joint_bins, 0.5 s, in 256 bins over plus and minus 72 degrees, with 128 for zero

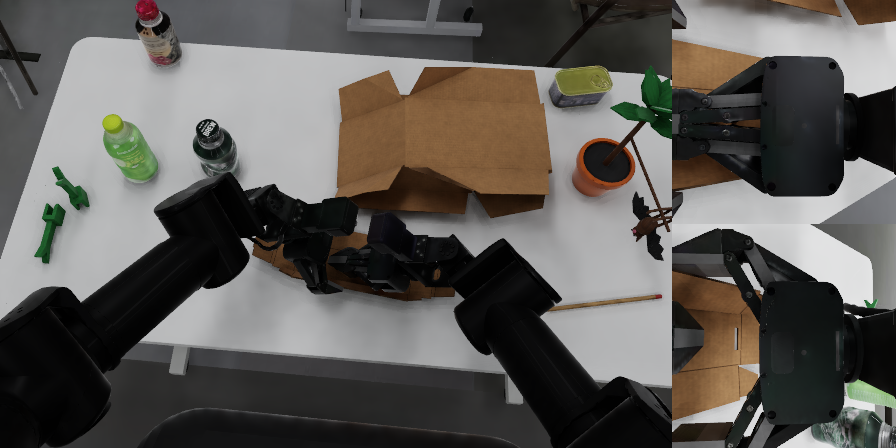R joints -33 -11 54 -41 -8 -12 48, 441 42 22, 6 83 -55, 100 -7 1, 0. L joints -34 17 -51 -53 -6 -1 -57, 449 25 19, -2 -67 -74, -100 6 -3, 107. Camera 140 4 896, 39 6 -92, 15 -99 0

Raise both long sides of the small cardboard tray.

128 128 128 128 128 128 128 0 117 117 124 156 136 123 118 254
